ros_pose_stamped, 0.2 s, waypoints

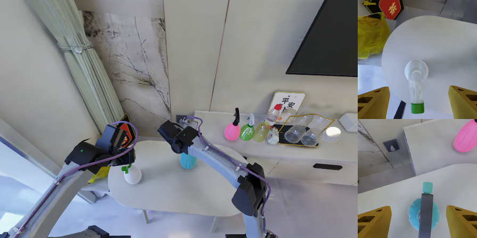R 389 -54 226, 67 -24 -70, -38 -92 -4, 57. L 284 229 258, 51 4 -86, 11 -99 2, 63. Camera -65 -14 867, 67 0 -74, -1 -100 -1
right_pose: {position: {x: 0.3894, y: -0.0537, z: 0.2256}, orientation: {x: 0.904, y: -0.185, z: 0.381, w: 0.056}}
right_gripper: {position: 0.0574}
left_pose: {position: {x: 0.2837, y: 0.2291, z: 0.2581}, orientation: {x: -0.962, y: -0.057, z: -0.266, w: 0.007}}
left_gripper: {position: 0.0627}

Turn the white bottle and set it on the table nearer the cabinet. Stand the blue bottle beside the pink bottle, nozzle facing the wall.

right_pose: {position: {x: 0.3813, y: -0.0696, z: 0.2316}, orientation: {x: 0.894, y: -0.203, z: 0.387, w: 0.099}}
right_gripper: {position: 0.0580}
left_pose: {position: {x: 0.2766, y: 0.2386, z: 0.2549}, orientation: {x: -0.964, y: -0.059, z: -0.259, w: 0.018}}
left_gripper: {position: 0.0630}
